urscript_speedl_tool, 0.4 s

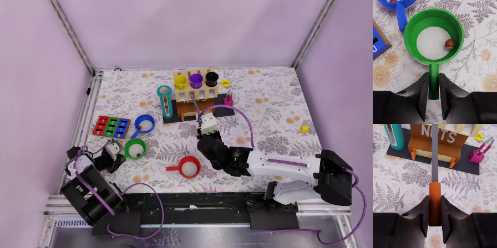R 65 782 417, -21 34 92, 94 -17 28, 18. L -300 918 369, 58 53 61, 68 9 -72, 16. Camera 967, -2 86 50, 100 2 0

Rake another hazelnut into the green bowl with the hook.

speedl(in_tool([0.000, 0.000, 0.000, 0.00, 0.00, 0.00]), a=5) # right
rq_move(255) # right
speedl(in_tool([-0.001, 0.003, 0.001, -0.02, 0.01, -0.03]), a=5) # left
rq_move(143) # left
